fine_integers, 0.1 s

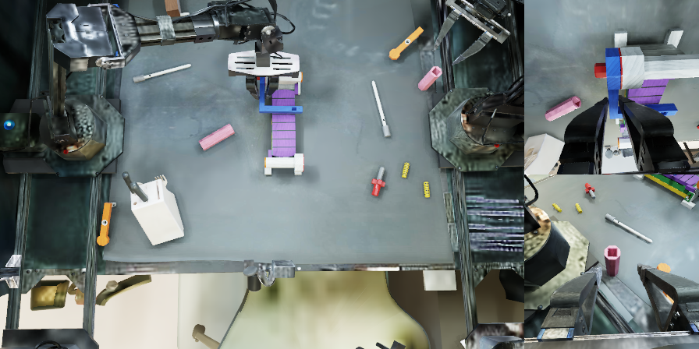R 158 -390 104, -63 56 -54, 66 76 1, 47. L 77 32 71, -25 1 -97, -3 -100 0, 11. Camera -291 28 1039, 18 1 -98, -1 -100 -1
15818,-39026,10372,-7548,-20327,-4227,4703,7682,3213,7146,-31103,446,3979,1150

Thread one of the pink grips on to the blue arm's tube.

15730,-39786,10090,-7449,-20078,-4251,4778,7684,3212,7146,-31097,420,3984,0
